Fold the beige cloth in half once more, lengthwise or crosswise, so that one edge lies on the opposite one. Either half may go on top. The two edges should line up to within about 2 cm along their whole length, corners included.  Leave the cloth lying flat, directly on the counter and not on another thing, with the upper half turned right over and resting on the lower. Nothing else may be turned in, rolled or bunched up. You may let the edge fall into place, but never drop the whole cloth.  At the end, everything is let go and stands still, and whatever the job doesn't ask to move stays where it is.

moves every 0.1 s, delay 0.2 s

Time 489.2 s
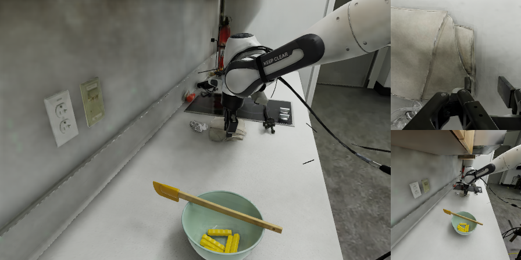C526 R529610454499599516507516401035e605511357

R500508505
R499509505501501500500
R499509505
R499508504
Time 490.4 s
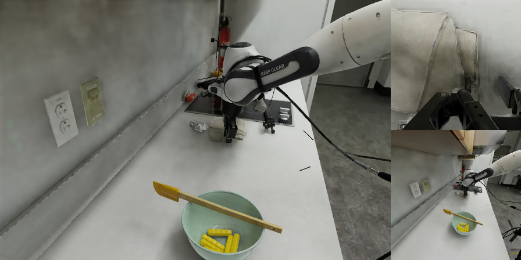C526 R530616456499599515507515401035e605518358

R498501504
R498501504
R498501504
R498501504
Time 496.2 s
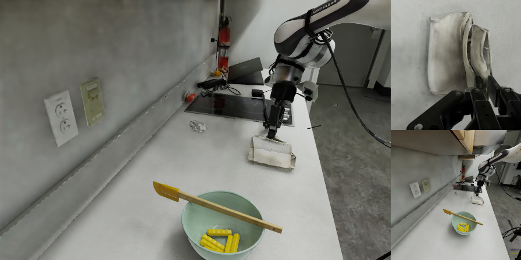C526 R560598427475583449459444428009e628494363

R496504524497500505492
R496504523498500505492
R497505523498501505492
R497505522498501505492
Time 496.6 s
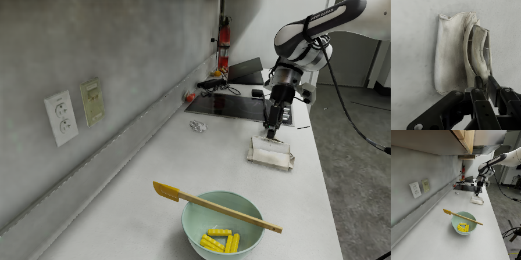C526 R561600430473579445461439431009e628503367

R497504519499501504492
R496503517500501504492
R495502515501501503492
R494501513501500503492
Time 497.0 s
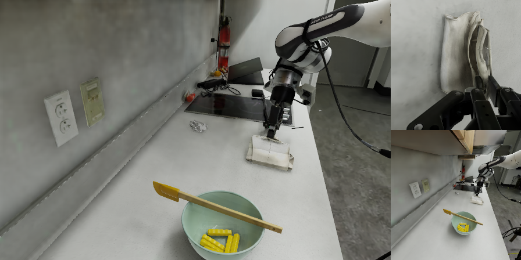C526 R561601432471577442462436434009e629509369

R495500512
R495500512
R496499513502501502492
R496497512503501502492
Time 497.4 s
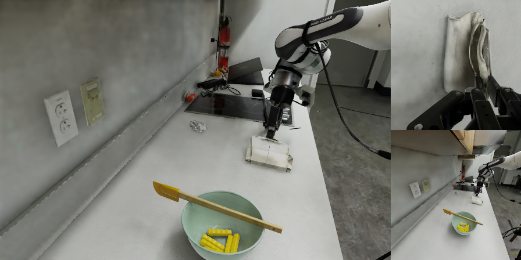C526 R561602433471576442463435434009e629511370

R497494511503501501492
R498493508
R499494505
R500497502
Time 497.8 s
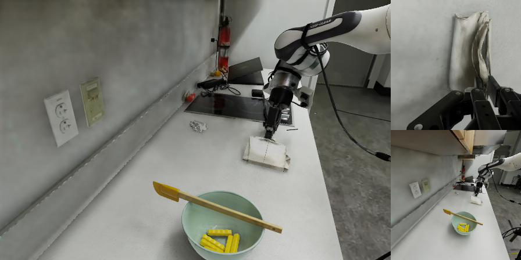C526 R560603435469576443463435434009e629514371

hold
R501500498
R501500498
R501500498
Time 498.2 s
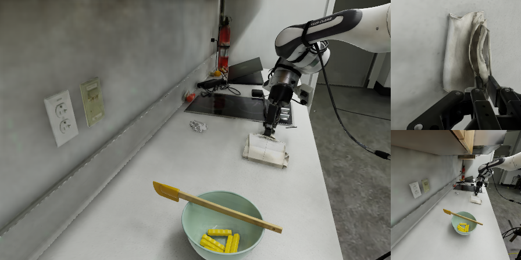C526 R560601436469576444463436433009e629514371

R501500498
R501500498
R501500498
R501500498
R501500498
R501500498
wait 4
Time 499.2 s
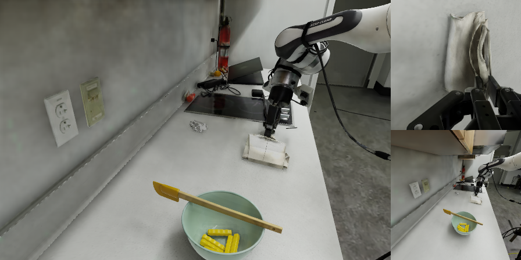C526 R560602436469576443463435433009e629514371

hold
hold
hold
R500501502
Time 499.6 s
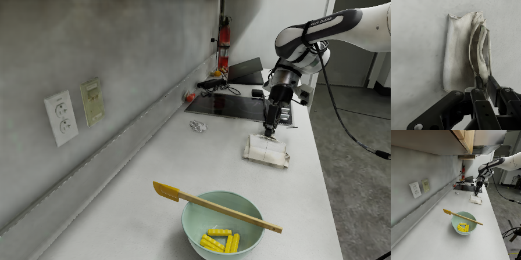C526 R560601435469576443463435433009e629513371

R500502502
R500502502
R499502501
hold
hold
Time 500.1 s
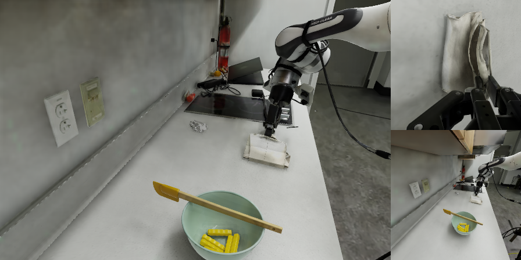C526 R560601436469576443463435433009e629513370

hold
hold
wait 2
R501499501500500500533
R501498502500500500533
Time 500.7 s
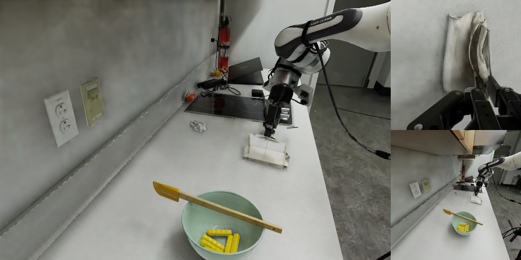C526 R560602436469577444463436433009e629513370

R504489507501500499532
R506481512503500498523
R507461514508499495514
R508445513513499493506
